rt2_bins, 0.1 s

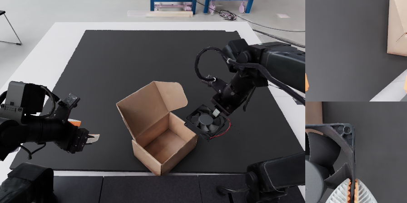R 227 -207 146, 22 19 -96, 67 -74 1, 4. L 156 180 158, 53 -51 -67, -63 -77 9, 82. Camera -215 -9 624, 72 0 -69, -1 -100 -1

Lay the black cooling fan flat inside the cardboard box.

0 125 135 128 128 128 130 255 126 127 129 128 131 126 25
